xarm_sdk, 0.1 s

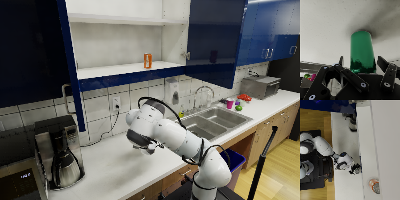R 605 -114 68, 38 -59 -71, 83 55 -2, 86. Camera -335 572 866, 75 -55 -36, -59 -81 0
arm.set_servo_cartesian([605.1, -113.6, 68.3, -178.6, 44.7, 124.5])
arm.set_gripper_position(834)

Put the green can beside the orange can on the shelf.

arm.set_servo_cartesian([607.8, -113.3, 69.5, -179.4, 44.9, 124.9])
arm.set_gripper_position(435)
